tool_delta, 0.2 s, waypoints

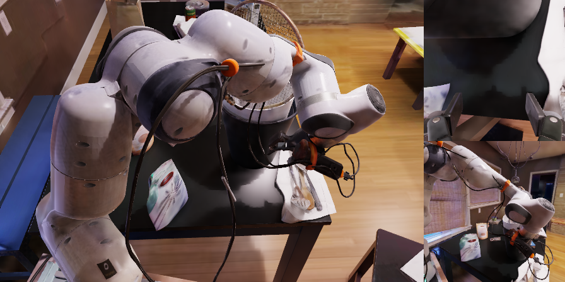R 202 706 636, -42 86 29, 89 46 -8, 71. Camera 903, 0 71 70, 100 0 0

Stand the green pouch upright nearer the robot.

R449393518485497514498
